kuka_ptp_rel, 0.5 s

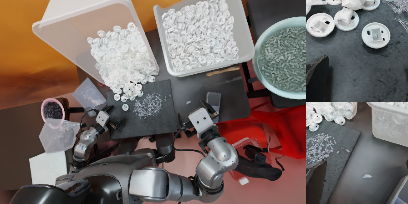R joints 22 -39 -70 -47 27 75 73, 164 -285 185, 73 30 -61, 35 -94 -4, 80. L joints 3 35 -18 -44 -11 56 -21, 212 54 26, 50 -58 -64, -75 -66 1, 80. Camera 181 -269 696, 7 20 -98, -20 -96 -21

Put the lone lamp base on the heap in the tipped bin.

L: PTP_REL {A1 -0.39, A2 0.17, A3 0.06, A4 0.24, A5 -0.27, A6 0.18, A7 -0.18}
